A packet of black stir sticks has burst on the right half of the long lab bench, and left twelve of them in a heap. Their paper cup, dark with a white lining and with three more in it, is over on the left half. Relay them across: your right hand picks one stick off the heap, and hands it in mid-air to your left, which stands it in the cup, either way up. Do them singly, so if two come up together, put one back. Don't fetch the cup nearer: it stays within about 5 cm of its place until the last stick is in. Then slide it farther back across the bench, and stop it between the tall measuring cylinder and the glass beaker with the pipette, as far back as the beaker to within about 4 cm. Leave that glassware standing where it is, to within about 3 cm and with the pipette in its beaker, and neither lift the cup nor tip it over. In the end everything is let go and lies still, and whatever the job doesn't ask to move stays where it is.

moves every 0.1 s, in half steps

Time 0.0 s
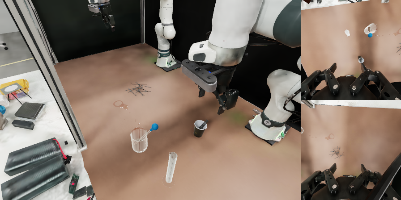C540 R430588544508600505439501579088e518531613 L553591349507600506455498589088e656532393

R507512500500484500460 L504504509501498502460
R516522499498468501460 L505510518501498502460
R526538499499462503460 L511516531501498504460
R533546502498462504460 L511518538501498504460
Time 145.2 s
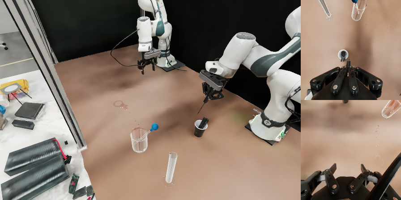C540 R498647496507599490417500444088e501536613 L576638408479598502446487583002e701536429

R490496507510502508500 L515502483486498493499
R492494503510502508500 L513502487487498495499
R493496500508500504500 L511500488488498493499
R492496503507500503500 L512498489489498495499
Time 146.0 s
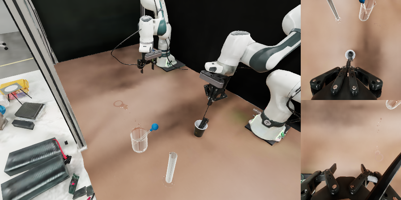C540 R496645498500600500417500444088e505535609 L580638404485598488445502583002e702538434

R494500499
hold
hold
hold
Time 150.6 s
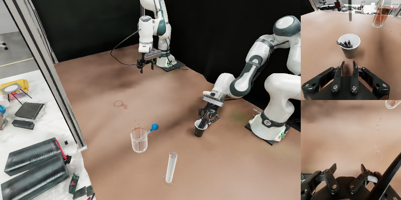C540 R495645498500600500417500445088e505535609 L584691410457570443420501560033e691571474

L491508497
L488508496
L493508500
L496504505
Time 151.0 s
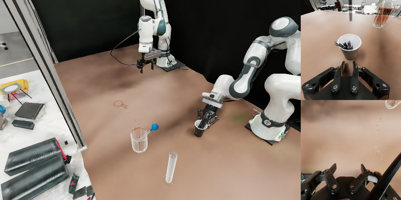C540 R495645498500600500417500445088e505535609 L583693409458570443420500560033e688572475

L498500508
L498498508
L500500507
L500500507
L499500506
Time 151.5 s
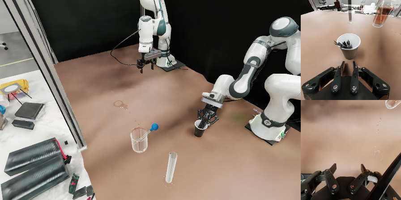C540 R495645498500600500417500445088e505535609 L583693409457570443420500560033e688572475

hold
hold
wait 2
L493500493
L488502486
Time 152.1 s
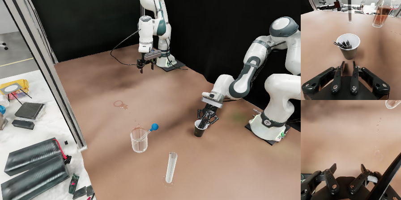C540 R495645498500600500417500445088e505535609 L583693410457570443420500560033e688572475

L485502481
L487504485
L492504491
L494504494
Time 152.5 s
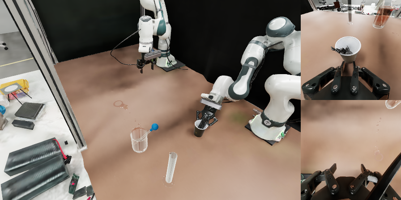C540 R495645498500600500417500445088e505535609 L580693406457570443420500560033e682572475

L490502492
L485502488
L476502482
L470502481
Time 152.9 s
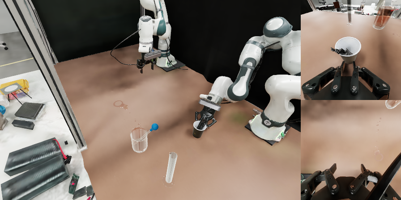C540 R495645498500600500417500445088e505535609 L577693404457570443420500560033e677573476

L463504477498502501500
L459504472495504503500
L452504465492506506500
L447502461492506506500
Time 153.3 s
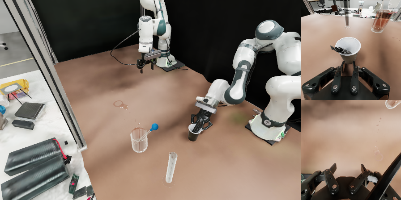C540 R495645498500600500417500445088e505535609 L568692398454567442422500562033e667577477

L441502460490506507500
L439502457490508507500
L458504470492506506500
L461506471493506507500
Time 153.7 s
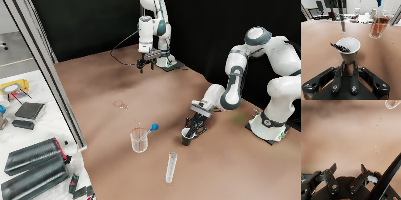C540 R495645498500600500417500445088e505535609 L558692390448561440425500566033e656586478

L451502468490508510500
L453504467490508510500
L451508463491506508500
L448502465493506507500
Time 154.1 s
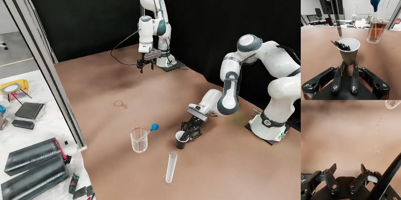C540 R495645498500600500417500445088e505535609 L549692384442555440428500569033e650596479

L453500467492506506500
L451504463492506506500
L448502463493506507500
L453502467494504506500
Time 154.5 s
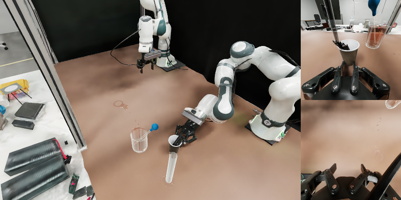C540 R495645498500600500417500445088e505535609 L539692377437548439431501572033e642605477

L451506463498504504500
L446502464497502502500
L453500467
L450506466
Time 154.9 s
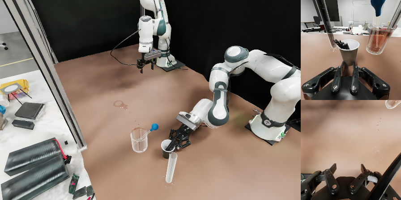C540 R495645498500600500417500445088e505535609 L529692370435545439432500573033e632610471

L449504467
L457502469
L463506470
L466504475
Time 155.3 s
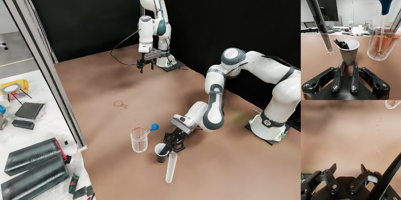C540 R495645498500600500417500445088e505535609 L520692363435545439432500573033e624611465

L462502475
L463504474
L474504479
L480504485
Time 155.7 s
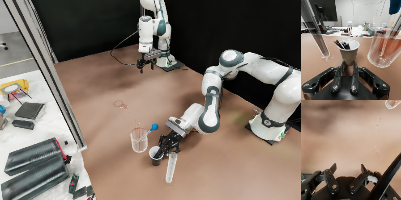C540 R495645498500600500417500445088e505535609 L513692359435545439432500573033e619612460

L484504487
L485504488
L488504489
L489504491
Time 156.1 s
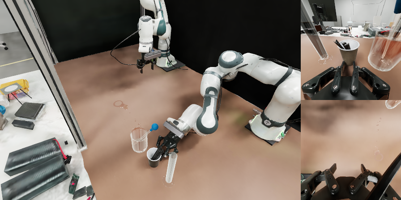C540 R495645498500600500417500445088e505535609 L511692357435545439432500573033e617612458

L493504493
L493504493
L504504502
L514502510
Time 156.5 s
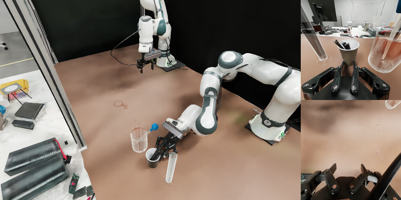C540 R495645498500600500417500445088e505535609 L509692357435545439432500573033e617612457

L532498526
L545492537
L554484543504500495500e533446531
L555478545509500492500e527414518
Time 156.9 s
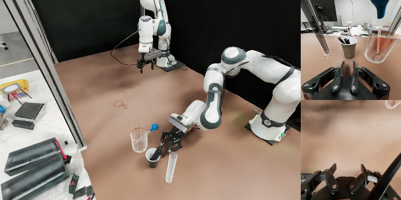C540 R495645498500600500417500445088e505535609 L517690364435546440432501573033e623609464

L543480531510500490500
L550466538513500484500
L562456552519500478500
L570426561523500473500
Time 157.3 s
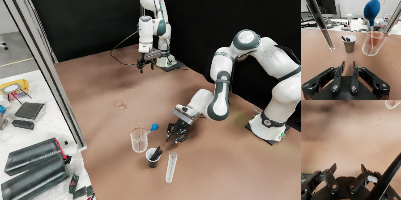C540 R495645498500600500417500445088e505535609 L528681375442562447432500574033e630579460

L565416553523500473500
L547426538523500473540
L536434531523500473540
L525444519517500479540
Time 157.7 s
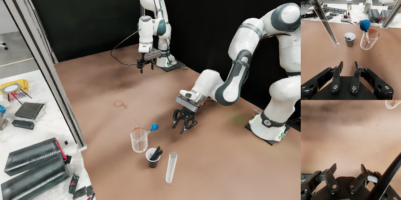C540 R495645498500600500417500445088e505535609 L537666383455579459432500573050e646548445

L519456514512500485540
L508480509503500493533
L503494505501500497524
L499502498500500500514
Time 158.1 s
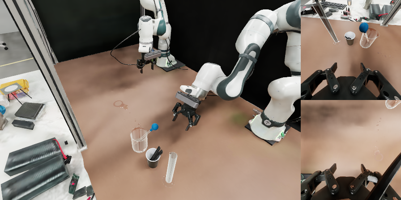C540 R495645498500600500417500445088e505535609 L539662385459583462432500573084e651542439

hold
hold
hold
hold
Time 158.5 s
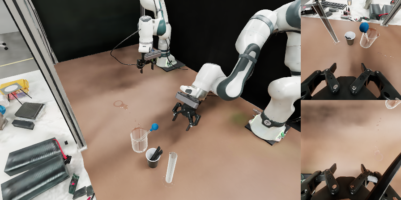C540 R495645498500600500417500445088e505535609 L539662384459583462432500573088e651542439

hold
hold
hold
hold
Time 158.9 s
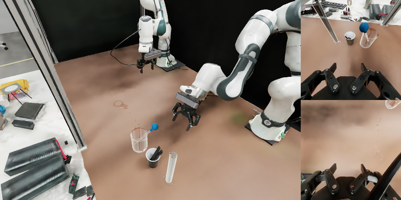C540 R495645498500600500417500445088e505535609 L539662384459583462432500573088e651542439

hold
hold
hold
hold
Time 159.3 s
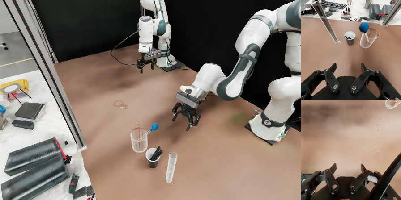C540 R495645498500600500417500445088e505535609 L539662384459583462432500573088e651542439

hold
hold
hold
hold
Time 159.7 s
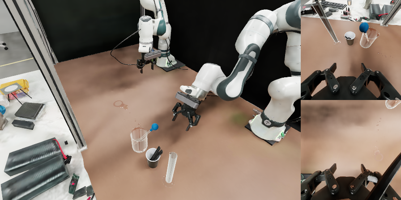C540 R495645498500600500417500445088e505535609 L539662384459583462432500573088e651542439

done
